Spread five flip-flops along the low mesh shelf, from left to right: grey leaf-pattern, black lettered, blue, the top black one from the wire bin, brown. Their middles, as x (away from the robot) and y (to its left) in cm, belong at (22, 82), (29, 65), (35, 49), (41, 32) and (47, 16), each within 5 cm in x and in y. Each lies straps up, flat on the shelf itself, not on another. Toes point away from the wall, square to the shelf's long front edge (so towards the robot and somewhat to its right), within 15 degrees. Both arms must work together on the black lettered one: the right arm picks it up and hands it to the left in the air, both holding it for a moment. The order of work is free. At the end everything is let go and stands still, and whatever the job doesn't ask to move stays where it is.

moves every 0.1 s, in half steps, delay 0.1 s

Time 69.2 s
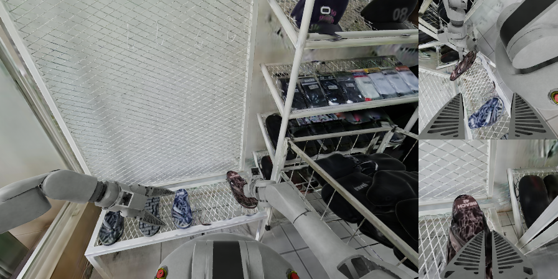C531 R552678415503570571600495500011e563601274 L460637354559574534477555420101e382549249 E500530

R507566516496512506490 Le506528494
R500560508 Le506530494
R498546508 L504498502
R496532508
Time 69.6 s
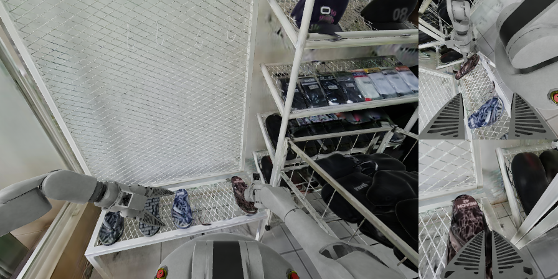C531 R555691416507573568600499491011e558598280 L460637354559574534477555420101e382552248 E500530

R496524506
R494516506
R494512506
R494504508
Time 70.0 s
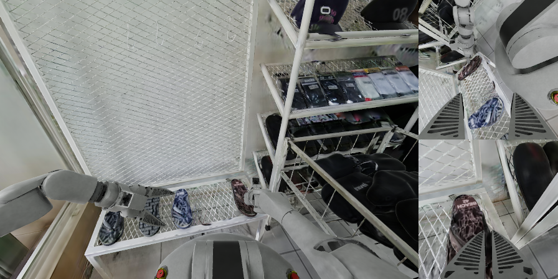C531 R556696416507573568600499491011e556596282 L460637354559574533477555420101e382552248 E500530

R494500506
R494498502
R494498502
R494498502
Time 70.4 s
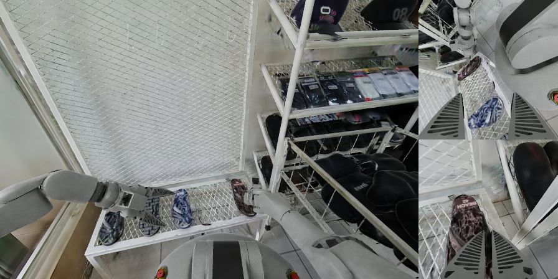C531 R555697417507572569600499491011e555595283 L460638354559574533476555420101e382553248 E500530

R494500500
R496498500
hold
hold
hold
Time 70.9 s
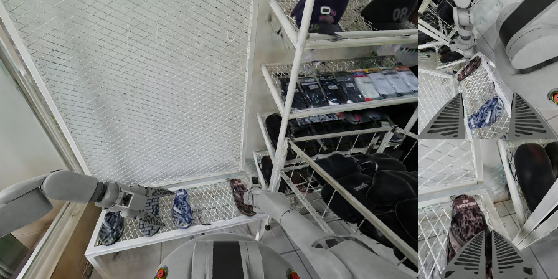C531 R555696417507572569600499491011e555595283 L460638354559574533476555420101e382553248 E500530

hold
R500500500500500500537
R500500500500500500537
R500500500500500500529
R500500500500500500506
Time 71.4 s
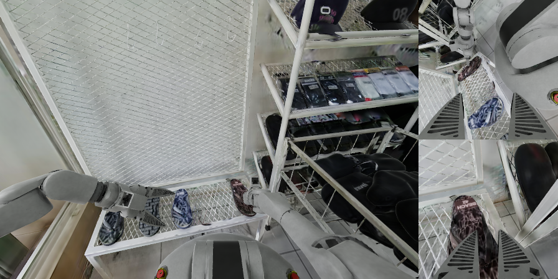C531 R555696417507572569600499491044e555595283 L460638354559574533476555420101e382553248 E500530

R500488498
R500474496
R506448490
R507426486
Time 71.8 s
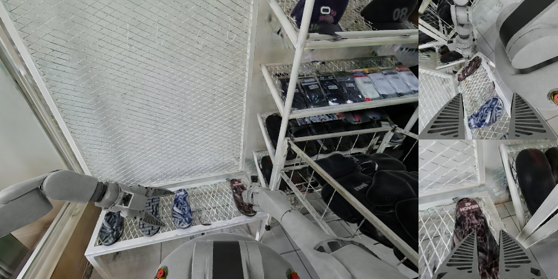C531 R554692417507572569600498492046e556597281 L460638354559574533476555420101e382553248 E500530

R509404484504504500500
R511394486506504500500
R514390487510504500500
R518388491512506500500
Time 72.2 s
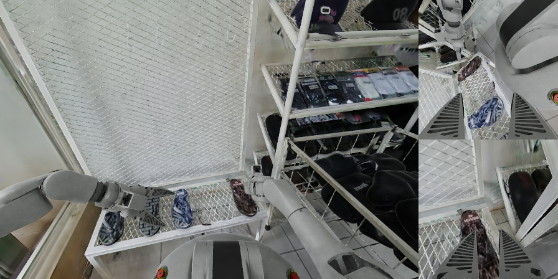C531 R555672415508569572600498491046e559601274 L460638354559574533476555420101e382553248 E500530

R520390491514506499500
R518388491514506501500
R518388491514506501500e487506480
R518388493514508499500e483502487
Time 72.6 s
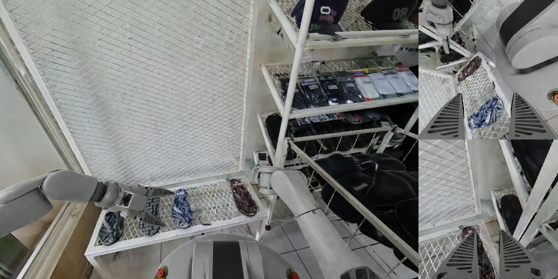C531 R558648414511562578599498487046e560603269 L460638354559574533476555420101e382553248 E500530

R518388495514508499500
R520384495514506499500
R518384495514506499500
R516384495516506499500
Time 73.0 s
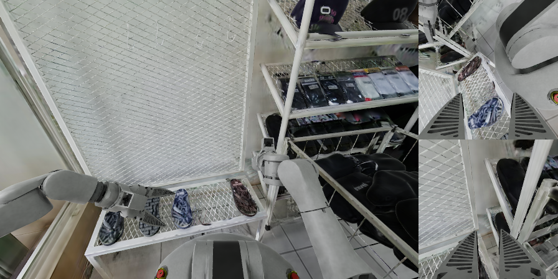C531 R562625413516553583598498482046e557603268 L460638354559574533476555420101e382553248 E500530

R516382497516506501500
R518382499516506501500
R516396499514504499500
R514410499512504500500
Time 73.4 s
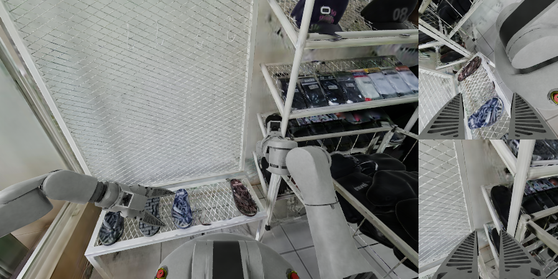C531 R564603412520544588598499479046e555602269 L460638354559574533476555420101e382553248 E500530

R512432500508504500500e479488519
R508444502506504502500e479488517
R508456502506502502500
R510464500
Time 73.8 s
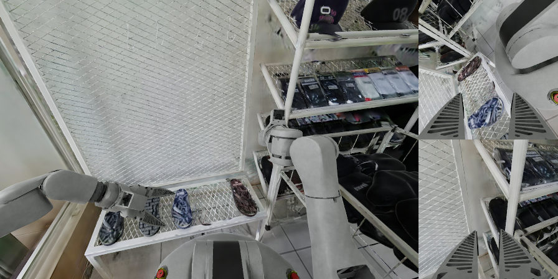C531 R566591412522539589597500477046e552600272 L460638354559574533476555420101e382553248 E500530

R508474500504502500500
R506478502
R504484502
R502490500
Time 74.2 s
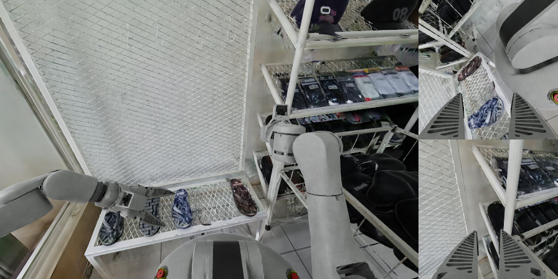C531 R567586412522537590597500476046e552599274 L460638354559574533476555420101e382553248 E500530

R502496500
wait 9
B500499494
B500499488
B499500483
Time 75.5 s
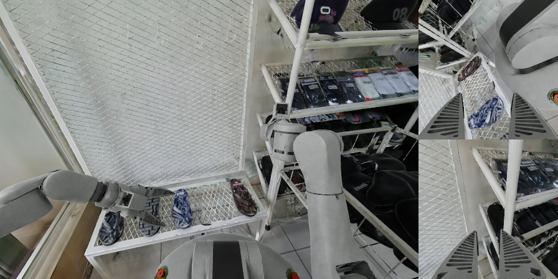C531 R567585412523537590597500475046e551599274 L460638354559574533476555420101e382553248 E500530

B498501480
B497502480
B496502480
B496503480
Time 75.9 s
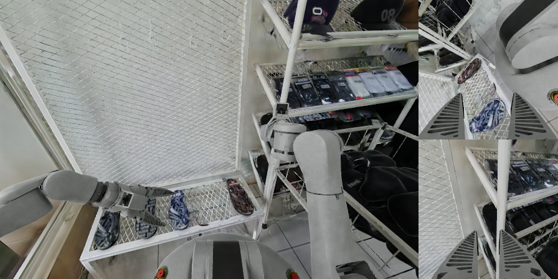C531 R568585412523537590597500475046e551599274 L461638354559574533476555420101e382553248 E500530

B496504480
B496504480
B495505480
B495505480
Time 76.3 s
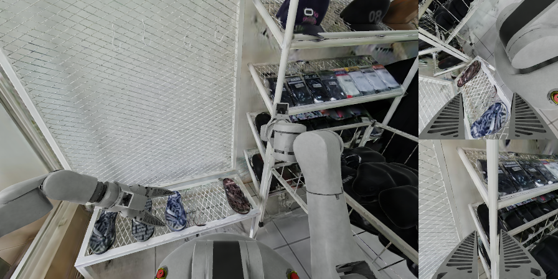C531 R562586410524537590597500474046e544600273 L454638354559574532475555420101e375553249 E500530

B495505479
B495505480
B495505480
B495504480
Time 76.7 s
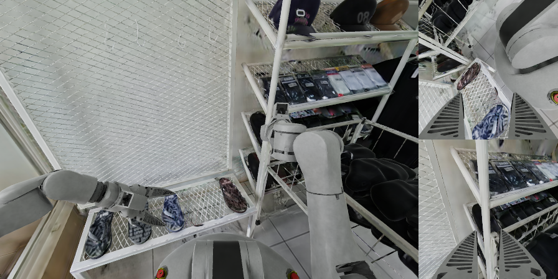C532 R564589411523537590597500475046e548603273 L457641353559574533476555420101e379556247 E500530

B495504480
B495504479
B496505479
B496505480
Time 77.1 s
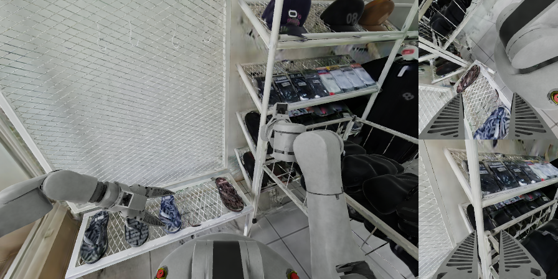C532 R564589411523537590597500475046e548603273 L457641353559574533476555420101e379556247 E500530

B495505480
B495505480
B495505480
B495505480
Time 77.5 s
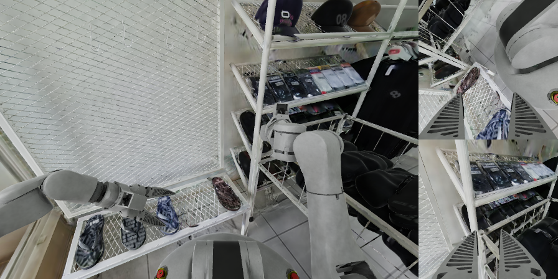C532 R564588409524537590597500474046e546602271 L456640352559574533475555420101e377555247 E500530

B495504480
B495504479
B495504479
B495505479
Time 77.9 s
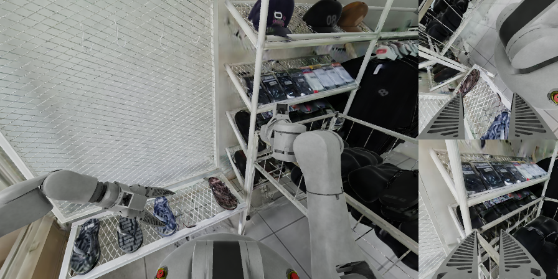C531 R564586412523537590597500475046e547599274 L457638355559574533476555420101e378553249 E500530

B495505480
B495505480
B495504480
B495504480
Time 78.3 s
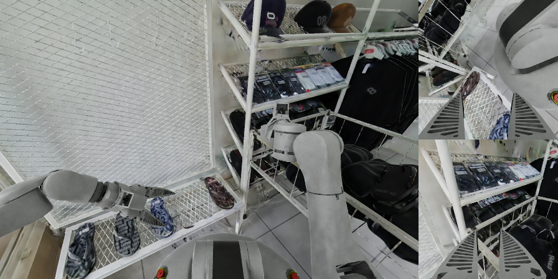C531 R564586411522537590597500476047e549599273 L458638352558574534477555420101e380553246 E500530

B495504480
B495504480
B495505480
B495505480
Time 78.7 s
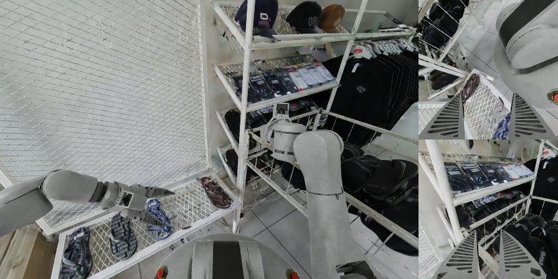C531 R566584412523537590597500476047e550598274 L459636354559574533476555420101e381551248 E500530

B495505480
B495504480
B495504480
B495504479
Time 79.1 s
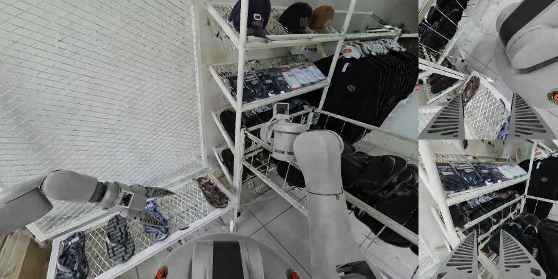C530 R559586411523537590597500475047e543600274 L452638353559574533476555420101e373553248 E500530

B495504479
B495504479
B495504480
B495504480
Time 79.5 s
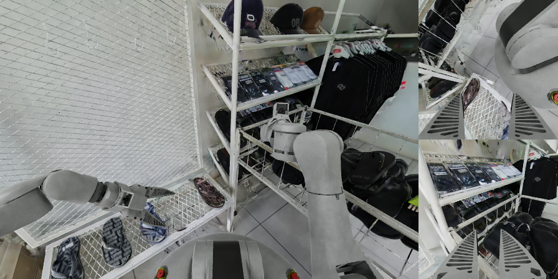C530 R559586411523537590597500475047e543600274 L452638353559574533476555420101e373553248 E500530

B494505480
B494505480
B494505480
B495504480
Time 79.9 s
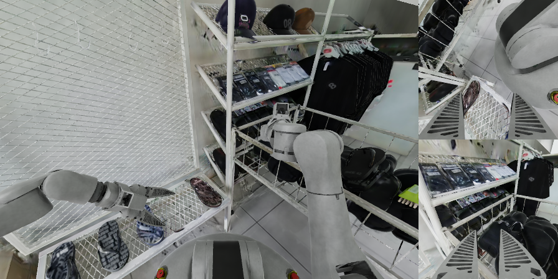C530 R565586411522537590597500476047e551599273 L459638352558574534477555420101e382553245 E500530

B495504480
B495504480
B495504480
B495504480
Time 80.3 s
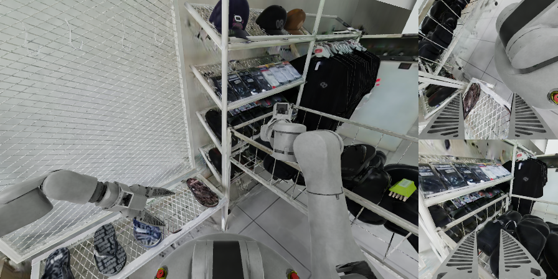C531 R564586408524537590596500474047e545599270 L456638352559574532475555420101e376553248 E500530

B495504479
B495504480
B494504480
B494504480
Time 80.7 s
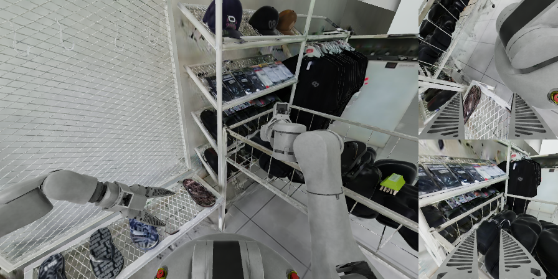C531 R565588407523537590597500475047e548602270 L458640350559574533476555420101e378555245 E500530

B494504479
B495504480
B495504479
B495504480
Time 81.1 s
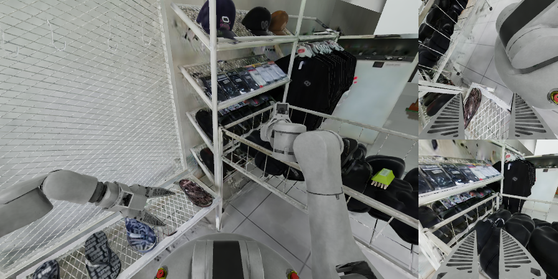C531 R561585408523537590597500475047e545598270 L454637350559574533476555420101e376552244 E500530

B495504480
B494504480
B494504480
B495503485
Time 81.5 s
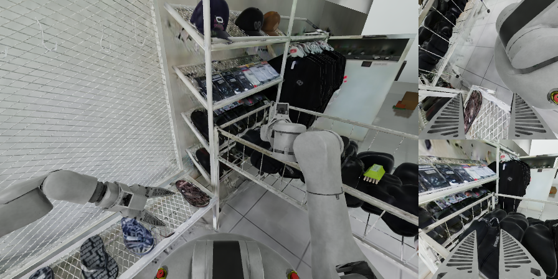C531 R563585417522537590597500476047e548599279 L457637358558574534477555420101e379552252 E500530

B496502491
hold
hold
hold
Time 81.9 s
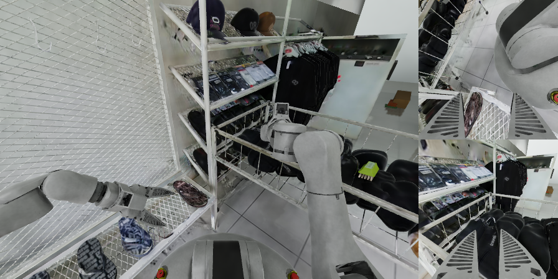C531 R563585417522537590597500477047e548599279 L457637358558574534477555420101e379552252 E500530

hold
R518502495500502500540
R534504493498506502540
R564512484498510502540
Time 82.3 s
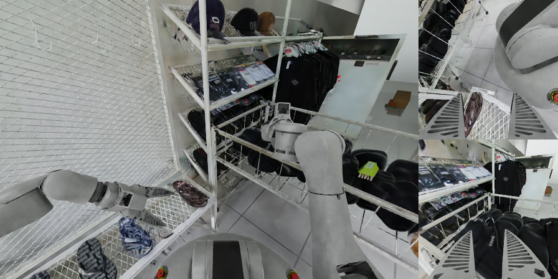C531 R565585417523537590597500475073e549599279 L457637358558574534477555420101e379552252 E500530

R585516478496514502537
R605520473496516500526
R609520473496516500510
R611522471496518500500e510502500
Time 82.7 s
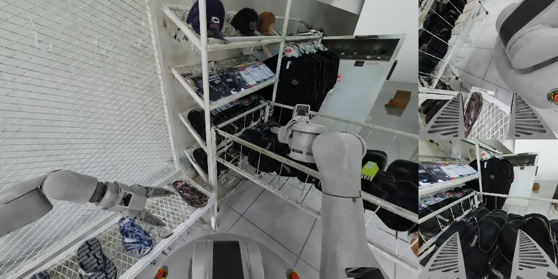C531 R584588413532539586594501465118e551599279 L457637358558574534477555420101e379552252 E500530

R611522471496518502500e508500504
R599520473496516502500
R589516476496514500500
R572512482496512500500
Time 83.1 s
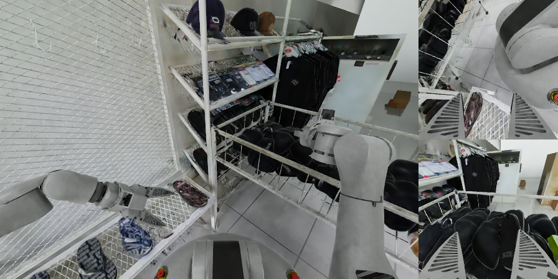C531 R605591408541542581589502454118e554599280 L457637358558574534477555420101e379552252 E500530

R558510486496510500500
R542506491498506500500
R536504491498506498500
R526504493
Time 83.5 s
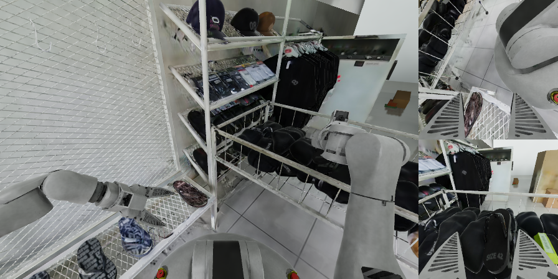C531 R616593405546544578586501449118e556599281 L457637358558574534477555420101e379552252 E500530

R524502495
R518500496
R508500498
hold
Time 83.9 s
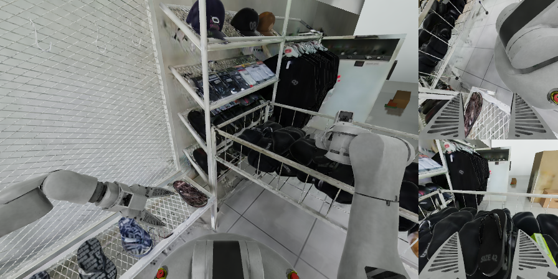C531 R619593405547544577585500448118e557599281 L457637358558574534477555420101e379552252 E500530

hold
R510502506496500496460
R516504514492500492460
R529504527488498484460
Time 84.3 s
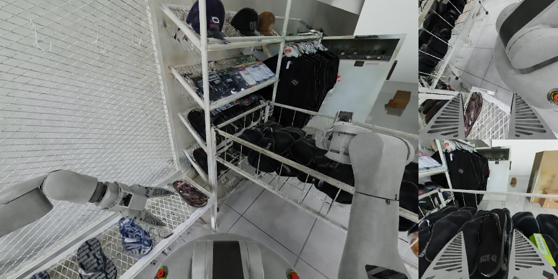C531 R620594405548545576585498447087e559599283 L457637358558574534477555420101e379552252 E500530

R531506539483494480465
R539506543479494479474
R547504543479494475494
R549500541479496475500
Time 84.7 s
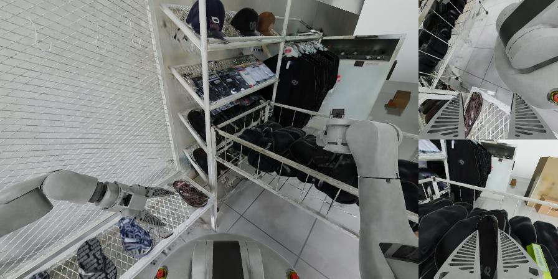C531 R626597412551548572586481452037e572595289 L457637358558574534477555420101e379552252 E500530

R545502543479496477500
R547504539481496479500
R545510537485496480500
R543514527492498488500
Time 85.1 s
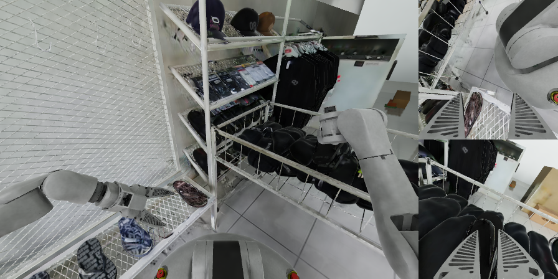C531 R634600420555550567583462459038e583588295 L457637358558574534477555420101e379552252 E500530

R536520517498500494500
R528520511
R518524507
R514520504
